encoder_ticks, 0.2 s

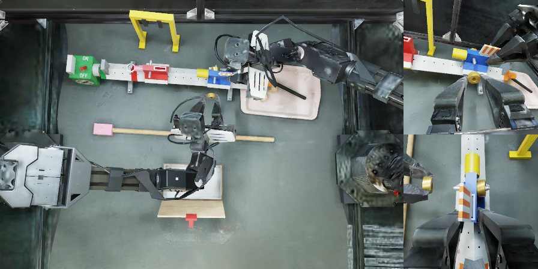R joints -42 6 25 42 34 -66, 231 -74 112, 3 61 -80, 100 -7 -2, 14. L joints -4 36 3 80 74 -145, 171 -28 107, 94 -19 -29, -9 -94 32, 21. Camera -1 4 897, 10 -1 -99, 0 -100 1
1572,2115,2332,2522,2439,1297,14,2008,2455,2078,2961,2888,396,21

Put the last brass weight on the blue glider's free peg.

1572,2115,2332,2522,2439,1297,0,2033,2465,2058,2973,2873,400,0
